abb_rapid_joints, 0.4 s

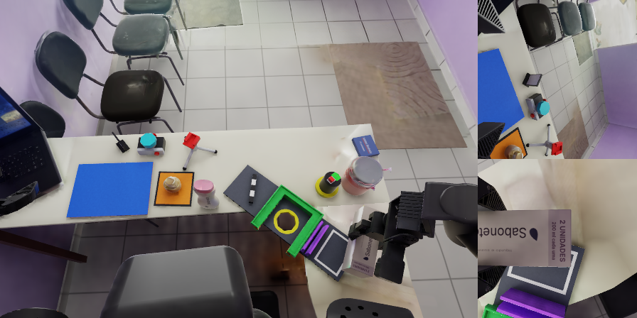R joints -53 -108 70 -121 26 -45 55, 224 -430 97, 1 0 -100, 41 91 0, 56. L joints 4 35 47 -142 -18 82 -92, 375 437 279, 75 -32 -58, -39 -92 0, 103. Camera 81 -72 919, 45 -2 -89, -4 -100 0
T_ROB_R: MoveAbsJ [-53.1,-107.9,70.3,-121.2,26.5,-44.5,55.1], vmax, fine, tool0;
T_ROB_R: g_MoveTo 56.0;
T_ROB_L: MoveAbsJ [3.9,35.4,46.8,-142.1,-17.7,81.6,-92.1], vmax, fine, tool0;
T_ROB_L: g_MoveTo 103.0;

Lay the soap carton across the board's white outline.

T_ROB_R: MoveAbsJ [-52.7,-110.5,73.4,-137.0,16.5,-18.3,63.0], vmax, fine, tool0;
T_ROB_R: g_MoveTo 14.1;
